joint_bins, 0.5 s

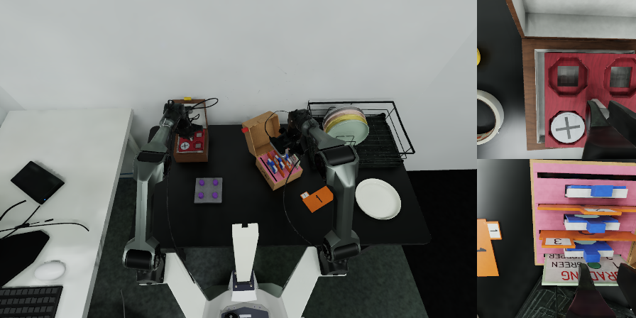R joints 12 123 -91 1 60 -107, 419 -214 136, 2 1 -100, 89 46 2, 29. L joints -8 146 -125 -5 64 -8, 537 202 108, 15 -10 -98, -4 -100 9, 13. Camera -167 10 1078, 51 -2 -86, -5 -100 -1

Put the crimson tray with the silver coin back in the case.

128 128 128 128 128 128 77 129 127 130 129 124 129 0
